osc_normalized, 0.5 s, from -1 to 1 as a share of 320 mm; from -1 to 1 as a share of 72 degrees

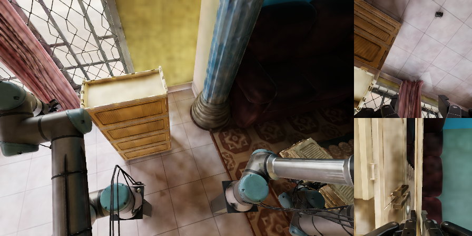R 51 -810 606, 30 -94 -14, 6 -13 99, 10. L 297 566 1025, 37 33 -87, -67 74 0, 64. Camera -124 43 1628, 54 -3 -84, -6 -100 0

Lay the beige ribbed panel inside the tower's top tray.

[0.001, -0.001, 0.044, 0.000, 0.000, 0.000, 0.99, 0.000, 0.000, 0.000, 0.000, 0.000, 0.000, -0.47]
